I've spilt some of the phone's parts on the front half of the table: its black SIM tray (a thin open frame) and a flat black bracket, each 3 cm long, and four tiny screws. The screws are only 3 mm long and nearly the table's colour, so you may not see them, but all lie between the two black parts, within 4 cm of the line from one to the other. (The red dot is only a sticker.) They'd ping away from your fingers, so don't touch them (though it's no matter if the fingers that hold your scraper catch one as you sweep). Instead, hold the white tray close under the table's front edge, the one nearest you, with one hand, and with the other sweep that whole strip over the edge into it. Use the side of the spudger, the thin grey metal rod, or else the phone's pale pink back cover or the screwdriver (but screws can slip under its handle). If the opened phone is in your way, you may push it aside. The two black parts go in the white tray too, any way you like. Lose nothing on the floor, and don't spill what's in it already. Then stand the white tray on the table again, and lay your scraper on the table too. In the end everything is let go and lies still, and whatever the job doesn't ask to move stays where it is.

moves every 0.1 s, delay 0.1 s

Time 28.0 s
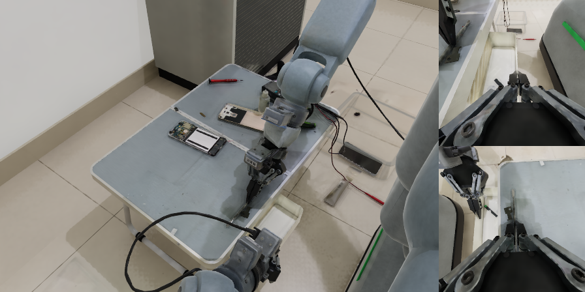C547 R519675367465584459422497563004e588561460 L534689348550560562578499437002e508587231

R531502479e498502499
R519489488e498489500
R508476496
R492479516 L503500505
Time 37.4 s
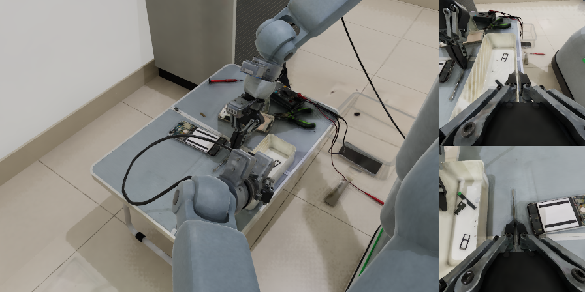C547 R507675409466585459422499562017e601557464 L532670381550560562578500437019e504604247

R501501500500500500505 L500500500500500500505
hold
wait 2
R502487502 L501486499
R504473503 L502472498
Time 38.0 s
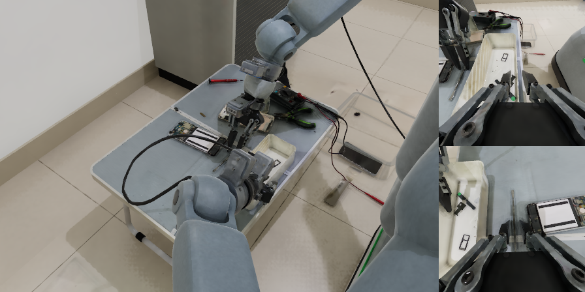C547 R508674409467585459422499562021e603556465 L532669380551560562578499438023e504602246

R506456509 L501460495
R508448512 L499456491
R503465509 L499472493
R499485502e509499501 L499489498
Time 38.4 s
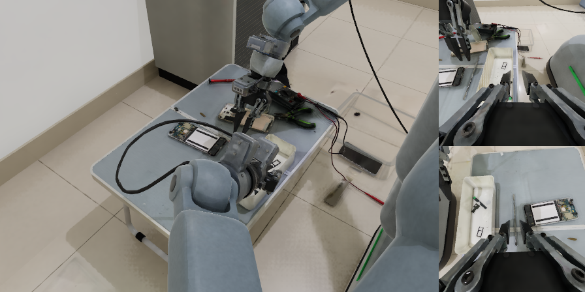C547 R510659413466585459422499562021e610550466 L532655378550560562578500438023e503597243

R500498498e503505501
hold
hold
hold
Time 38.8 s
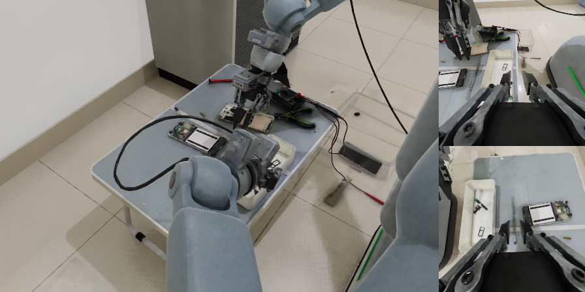C547 R511659413466585459422499562021e611550466 L532655378550560562578500437023e503596242

hold
hold
hold
hold
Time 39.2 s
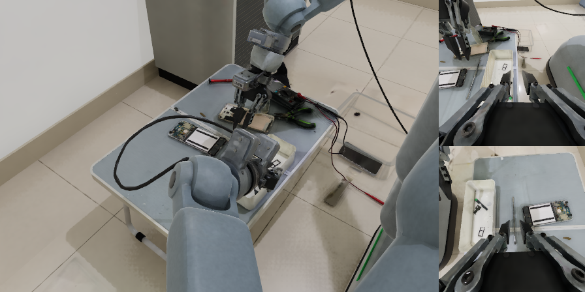C547 R510659412466585459422499562021e611550466 L532655378550560562578499437023e503596242

hold
hold
hold
hold
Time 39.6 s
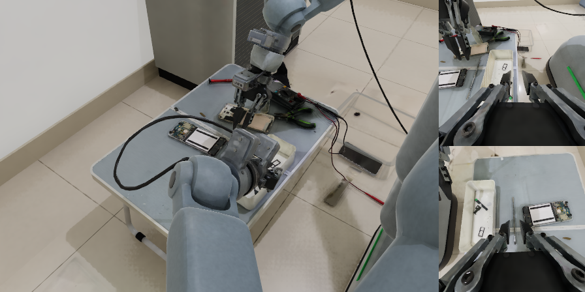C547 R510659412466585459422499562021e612550466 L532654378550560562578500437023e503596242

hold
hold
hold
hold
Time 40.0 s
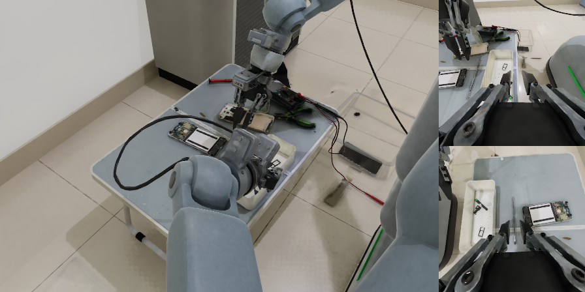C547 R510659412466585459422499562021e612550466 L532654378550560562578500437023e503596242

done
